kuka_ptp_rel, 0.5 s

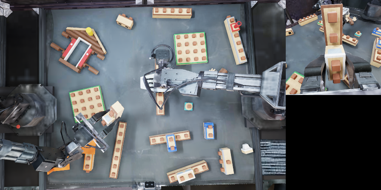R joints -12 20 9 1 59 80, 72 -47 43, 0 2 -100, 1 100 2, 31. L joints -41 5 54 90 71 -150, -27 123 123, 59 -76 -26, -78 -62 4, 31. Camera -8 15 856, 7 1 -100, -3 -100 -1

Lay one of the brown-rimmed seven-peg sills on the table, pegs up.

R: PTP_REL {A1 0.02, A2 1.02, A3 0.53, A4 -0.01, A5 -1.57, A6 0.01}
R: GRIP(0.0)
L: GRIP(0.0)
